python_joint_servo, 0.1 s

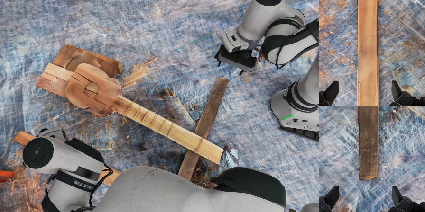R joints 16 -28 -37 -175 -16 149 -89, 285 -295 109, 1 15 -99, 100 -9 0, 89. L joints 0 35 -1 -95 0 138 2, 716 257 120, 13 -1 -99, -5 -100 0, 88. Camera 397 238 1000, 11 -30 -95, -94 -34 0
right.servo_j([0.275, -0.483, -0.639, -3.053, -0.282, 2.606, -1.549])
right.gripper.move(0.089)
left.servo_j([0.003, 0.616, -0.012, -1.667, 0.000, 2.412, 0.038])
left.gripper.move(0.088)

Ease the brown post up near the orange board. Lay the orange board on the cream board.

left.servo_j([0.000, 0.572, -0.008, -1.705, 0.005, 2.385, 0.034])
left.gripper.move(0.089)
